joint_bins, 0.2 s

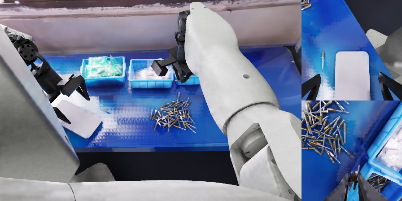R joints -60 -20 88 85 26 19 81, 501 83 82, -10 2 -100, 7 100 1, 15. L joints -51 54 -8 -139 3 37 24, 182 164 80, 25 -50 -83, -89 -46 1, 89. Camera 170 -299 704, 27 49 -83, 84 -54 -4

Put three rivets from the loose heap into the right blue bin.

122 145 126 90 125 149 124 0 128 128 128 128 128 128 128 255
